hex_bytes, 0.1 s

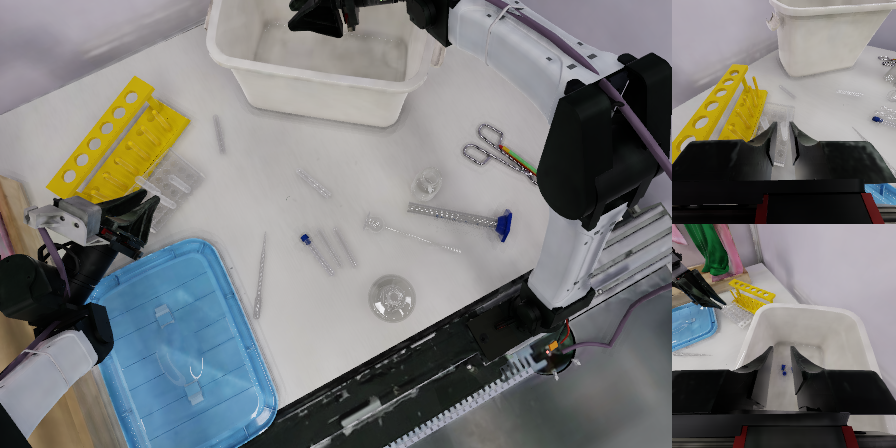R -61 527 421, -98 19 2, 3 2 100, 27. L -306 646 181, 43 10 90, 90 -1 -44, 23. Camera 741, -1 98 21, 100 1 0

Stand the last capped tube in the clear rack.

800800800800800800A5B81687B7E5852766787B7F
